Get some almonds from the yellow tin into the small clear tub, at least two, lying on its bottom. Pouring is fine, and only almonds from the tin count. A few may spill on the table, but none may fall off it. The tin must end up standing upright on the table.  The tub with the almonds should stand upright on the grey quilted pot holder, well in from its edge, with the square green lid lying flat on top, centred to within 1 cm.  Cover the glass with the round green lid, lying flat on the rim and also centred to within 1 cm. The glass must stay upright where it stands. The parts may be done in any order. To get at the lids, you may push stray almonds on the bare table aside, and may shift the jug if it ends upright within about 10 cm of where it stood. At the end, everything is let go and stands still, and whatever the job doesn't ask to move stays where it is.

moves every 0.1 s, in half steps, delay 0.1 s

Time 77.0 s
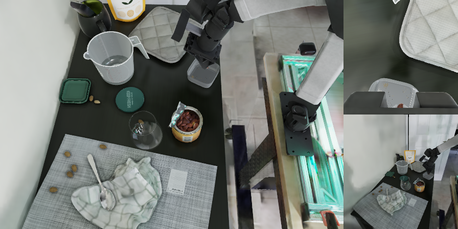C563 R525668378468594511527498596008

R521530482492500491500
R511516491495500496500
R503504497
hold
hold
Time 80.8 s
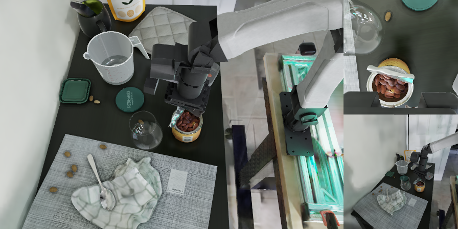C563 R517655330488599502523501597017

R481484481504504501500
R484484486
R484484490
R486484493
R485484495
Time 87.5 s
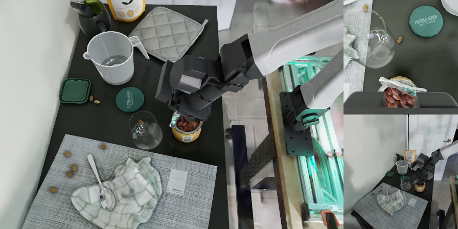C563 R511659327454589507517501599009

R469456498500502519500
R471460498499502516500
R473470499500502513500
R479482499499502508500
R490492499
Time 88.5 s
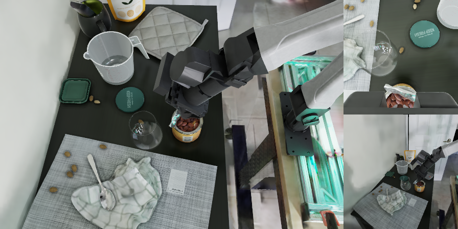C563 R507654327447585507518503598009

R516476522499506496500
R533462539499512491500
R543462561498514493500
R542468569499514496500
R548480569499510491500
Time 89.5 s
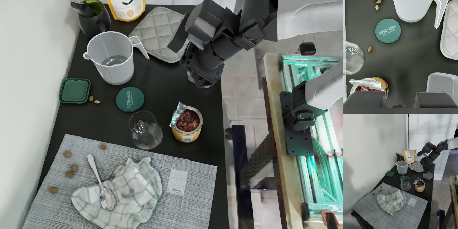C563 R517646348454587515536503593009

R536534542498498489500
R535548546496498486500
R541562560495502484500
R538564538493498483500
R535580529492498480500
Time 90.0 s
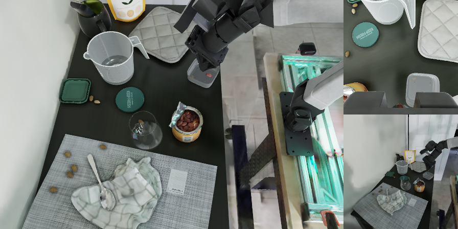C563 R521647361456588519542501591009

R528590529491500482500
R531598534490504480500
R538588519489502477500
R532580507489500482500
R523572500493500485500
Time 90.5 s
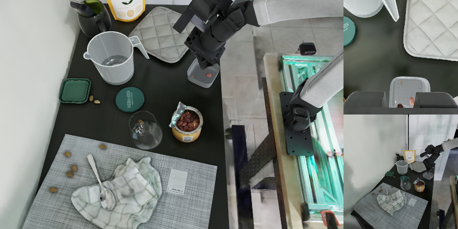C563 R522658371461590521547500588009

R525574496491500484500
R530572491491502482500
R532564492491502484500
R532558492493502485500
R530556491493502485500
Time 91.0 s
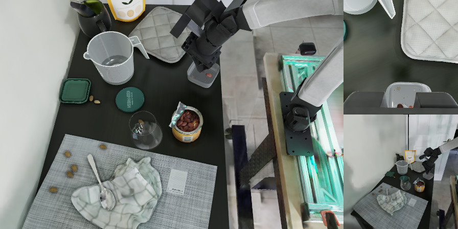C563 R521664372462590520548500588009

R531556490491502484500
R533558490491504484500
R533554490493504485500
R534548488493504485500
R536542487493502485500
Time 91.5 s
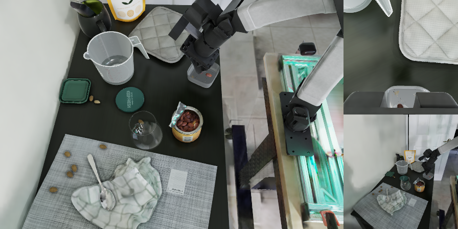C563 R520667373463591520548500587009

R534540486492502487500
R534538486492502487500
R534538486492502487500
R528532486494502487500
R517518493496500492500
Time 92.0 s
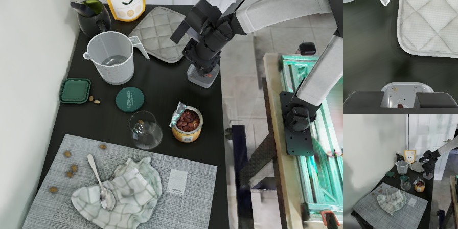C563 R523672372467593518549501587009

R507506498
R504502499
hold
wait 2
R503500499500500500517
R503500499500500500517
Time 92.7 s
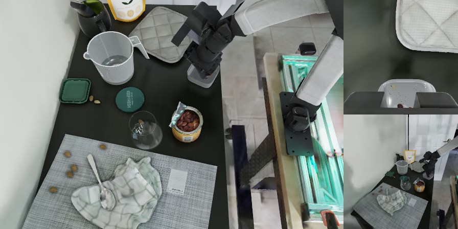C563 R524672372468593517550501587013

R501500498500498500511
hold
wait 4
R492480504504500506500
R487462508509500511500
R482446504509500511500
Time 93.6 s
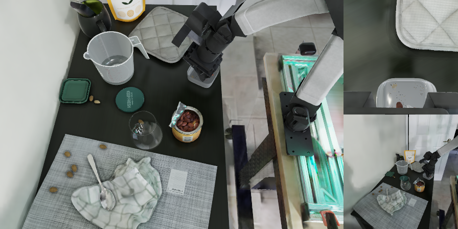C563 R524672371468593517549501587024

R476432502507500511500
R472430490506500508500
R460424488509502511500
R458430481510502514500
R464442481508504513500
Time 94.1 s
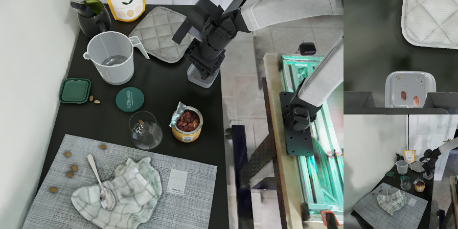C563 R524664367469594517548500588024

R471460486506506513500
R474468489504506512500
R475476492505504510500
R478484490505504510500
R479502495505504510500
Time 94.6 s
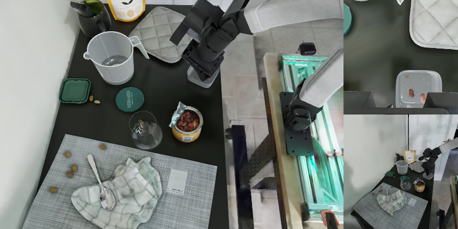C563 R523663364468593518548500587024

R482516498505504510500
R489518496502504505500
R492520497
R489522502
R490526503
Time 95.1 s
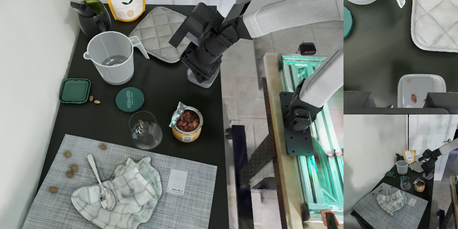C563 R521666365465591520549499587024

R496526501
R493522502
R492520504
R492518504
R495518502
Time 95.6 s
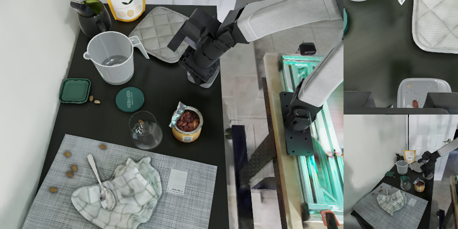C563 R520670365465592520549499587024

R496512501
R496508501
R495504502
R495504502
R495502502
R495504502
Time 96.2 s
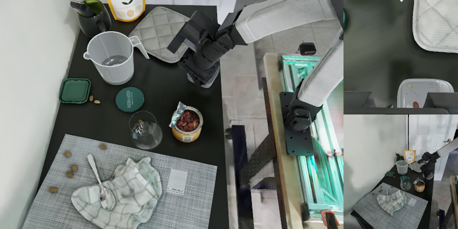C563 R520671365465592520549499587024

R497502501
hold
hold
hold
R498500499499500502495
R498500499499500502495
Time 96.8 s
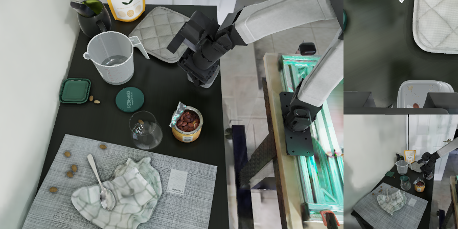C563 R520671365465591520549499587023

R500500500500500500490
R500500500500500500492
R500500500500500500495
R500500500500500500496
R500500500500500500495
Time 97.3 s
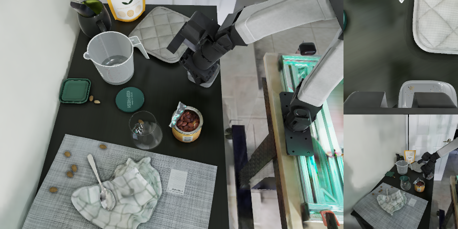C563 R520671365465591520549499587005

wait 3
R496490501501500504500
R493480502504500508500
R487456506507500515500
R482434511511500523500
R482440509510500520500
R487460506508500513500
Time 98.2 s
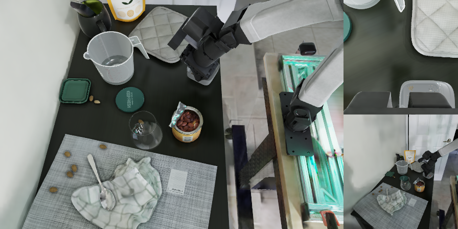C563 R518666367459588524550500587002

R492480504504500508500
R495484502
R493484502
R495484502
R495484502
R496488501
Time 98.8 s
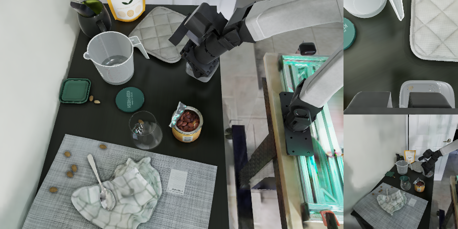C563 R518664367457587525550500587002

R497494501
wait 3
R497496501
R494492504
R478480526499500497500
R462468548
R450462559499498497500
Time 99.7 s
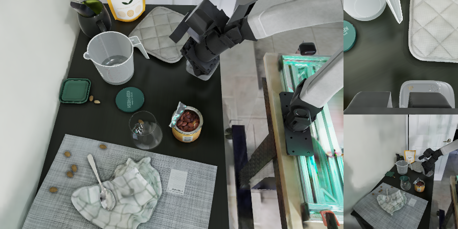C563 R516661370458587525551500586002

R444468565
R446476566498494493500
R447480569498492493500
R446488572498492493500
R445494574498492493500
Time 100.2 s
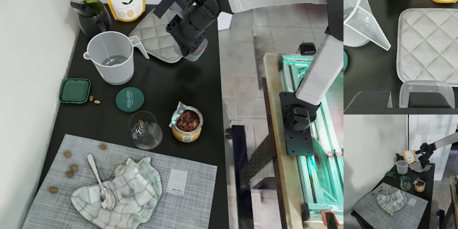C563 R507656382459588525552500585002

R447504575498492493500
R448518571496492492500
R449530569496492492500
R453536564498492493500
R466532543498492495500
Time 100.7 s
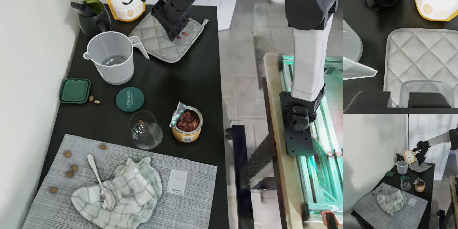C563 R497657398462590523551500586002

R474530533498492495500
R475528530498494495500
R474530531498494495500
R480532527498494495500
R484532522498494495500
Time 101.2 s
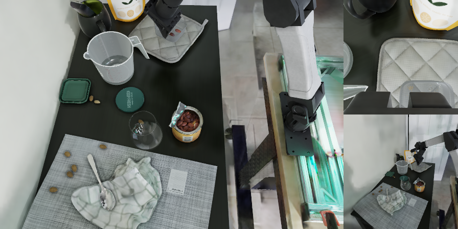C563 R493661404463590522550500586002

R485528518498496495500
R486526516498496495500
R487524514498496495500
R489526513498496495500
R492530512498496495500
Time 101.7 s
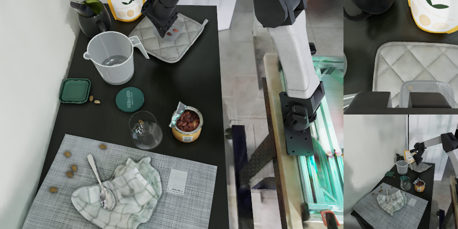C563 R491663406464591521550500587002

R492528510498496495500
R495524509497496497500
R496518507
R494516506
R494516504
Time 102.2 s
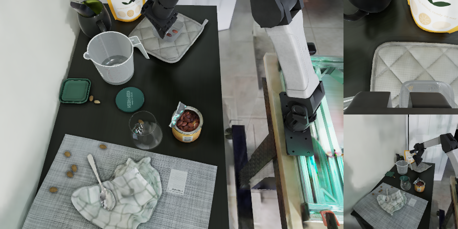C563 R491665407464591521550500586002

R494516504499494497500
R495514502
R497512501
R501510498
R501508496
